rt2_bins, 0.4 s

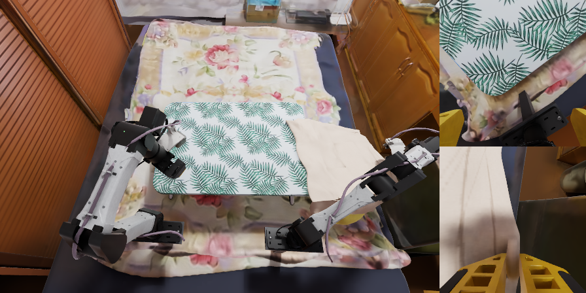R 335 -720 290, 33 -24 -91, 17 -94 30, 9. L 189 202 503, 20 -15 -97, -57 -82 1, 93. Camera -140 8 1198, 50 3 -87, 6 -100 0

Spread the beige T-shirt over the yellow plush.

0 128 128 127 128 127 128 255 128 128 128 128 128 128 0
